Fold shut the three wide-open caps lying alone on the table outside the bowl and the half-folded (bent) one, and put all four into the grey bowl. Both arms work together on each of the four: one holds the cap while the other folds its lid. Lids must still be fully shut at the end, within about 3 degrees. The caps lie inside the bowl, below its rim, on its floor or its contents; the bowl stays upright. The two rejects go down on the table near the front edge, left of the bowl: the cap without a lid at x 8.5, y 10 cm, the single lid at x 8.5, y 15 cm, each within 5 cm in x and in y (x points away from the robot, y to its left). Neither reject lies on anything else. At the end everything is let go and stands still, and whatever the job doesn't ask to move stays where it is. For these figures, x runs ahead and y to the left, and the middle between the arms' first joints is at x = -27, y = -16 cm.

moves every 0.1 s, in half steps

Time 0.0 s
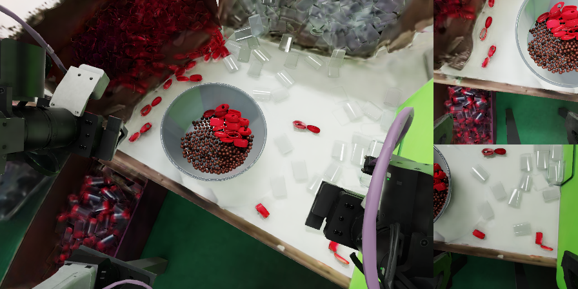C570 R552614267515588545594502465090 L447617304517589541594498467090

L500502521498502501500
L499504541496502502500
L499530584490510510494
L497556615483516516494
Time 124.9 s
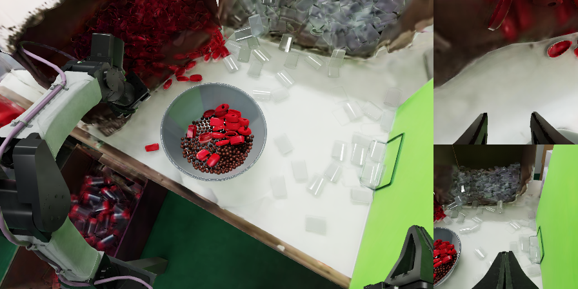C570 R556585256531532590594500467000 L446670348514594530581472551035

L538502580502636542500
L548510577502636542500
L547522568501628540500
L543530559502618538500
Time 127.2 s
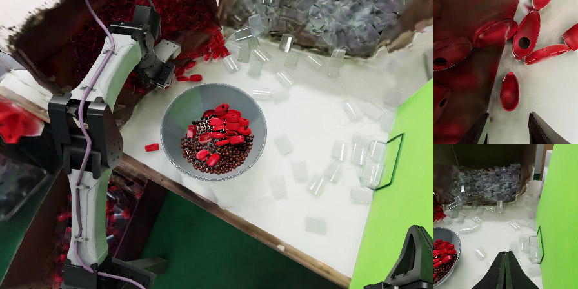C570 R556585256531532590594500467000 L458681368510598518588500453030

L508530502500514500495
L506518503502510499500
L505514502502506499500
L502512499
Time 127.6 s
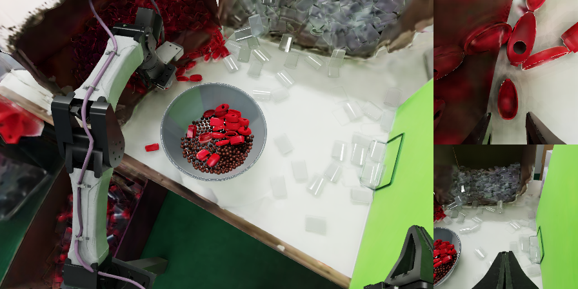C570 R556585256531532590594500467000 L459682369511598519586500449026

L501512497
L502512495
L500510496
L500508496
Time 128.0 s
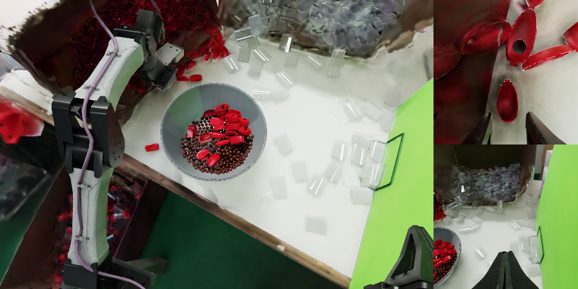C570 R556585256531532590594500467000 L459684368511598518586500449026

hold
hold
hold
L501496502
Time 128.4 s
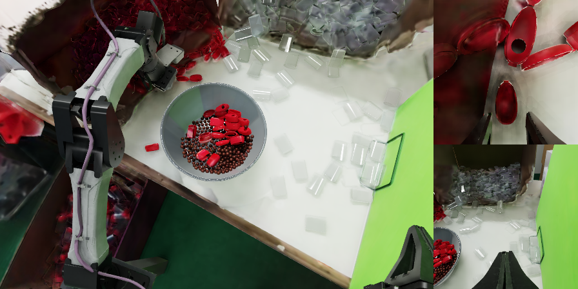C570 R556585256531532590594500467000 L459684368511598518586500448026

L500496500
L500496500
hold
L500496500
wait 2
L501500502
L501502502
L502508504
L503516505
L504520507
L504526507
L505530504
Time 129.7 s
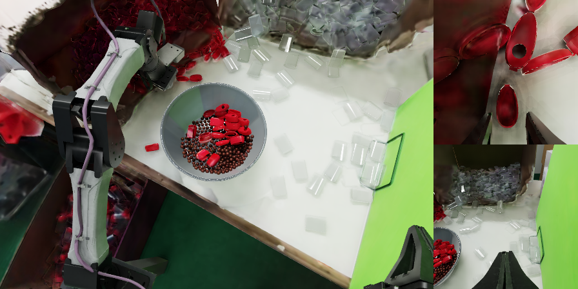C570 R556585256531532590594500467000 L460685369511598519586500448026

L504532503
L503530501
L503526501
L500524500
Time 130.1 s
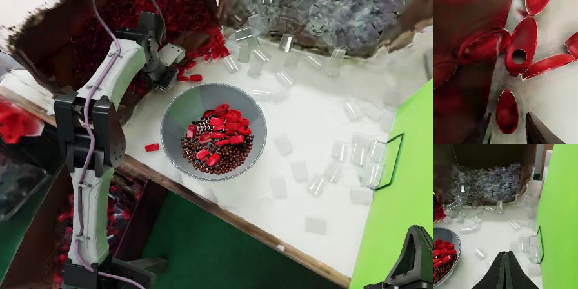C570 R556585256531532590594500467000 L460685369511597520586500448026

L499526498
L499524498
L499522498
L499520498
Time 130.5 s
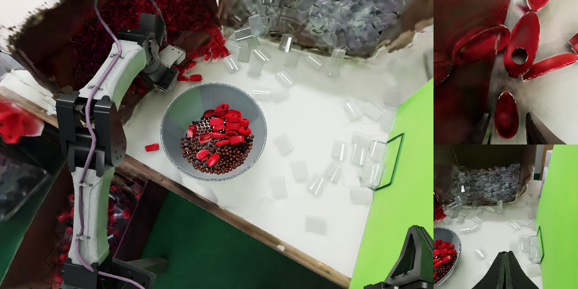C570 R556585256531532590594500467000 L460687369511598519586500448026

L500512500
L500512500
L500512500
L500512500
L500512500
L499510498
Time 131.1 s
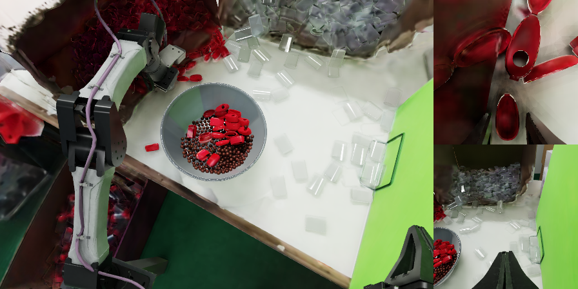C570 R556585256531532590594500467000 L460687370511597519586500448026

L500510496
L500510496
L500510496
L500510496
L500510496
L500510496
L500510496
L500510496
L500510496496500500495
L500510496496500500495
L501510493
